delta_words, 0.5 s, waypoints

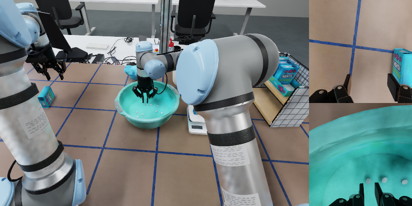R -42 634 722, 0 100 -1, 100 0 -10, 21. L -485 489 720, 0 100 0, -100 0 -7, 61. Camera 674, 1 67 74, 100 -1 0

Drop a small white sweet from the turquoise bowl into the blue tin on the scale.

R down 24 away 3 tipaway 0 close 1 L right 0 tipaway 0 open 1
